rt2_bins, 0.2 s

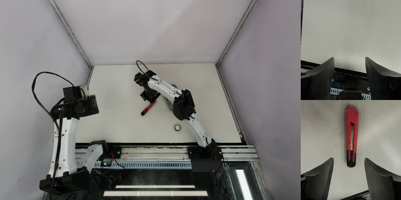R 326 33 70, 12 -14 -98, -64 -77 3, 56. L 192 347 204, 55 13 -83, 24 -97 0, 55. Camera -120 2 851, 51 2 -86, 0 -100 -3

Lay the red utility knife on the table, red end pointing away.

0 128 127 127 128 128 128 91 128 128 128 128 128 128 94
